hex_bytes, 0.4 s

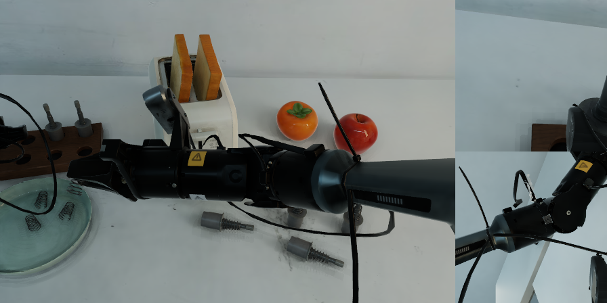R -164 330 317, -97 16 16, 21 89 40, 15. L -410 430 525, -24 34 91, 97 1 25, 26. Camera 507, 1 68 73, 100 -2 0

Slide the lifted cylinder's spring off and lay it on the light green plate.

800800800800800800E5D8027FC800808800801FFF
